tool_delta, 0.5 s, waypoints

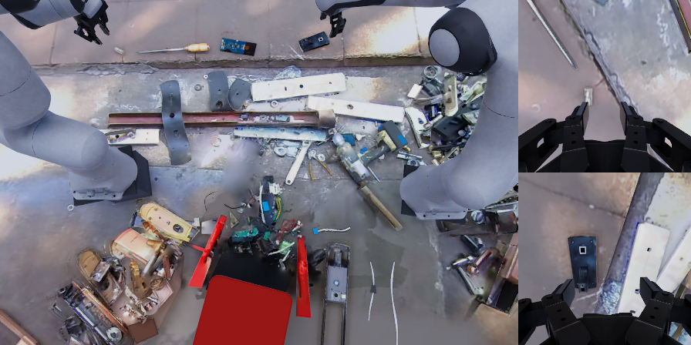R 246 920 770, 1 100 0, 36 -1 -93, 73. L -559 940 744, 1 100 1, -48 1 -88, 37. Camera 1141, 0 97 25, 100 0 0

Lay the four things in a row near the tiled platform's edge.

R500500500500500500501 L503503499499500500501
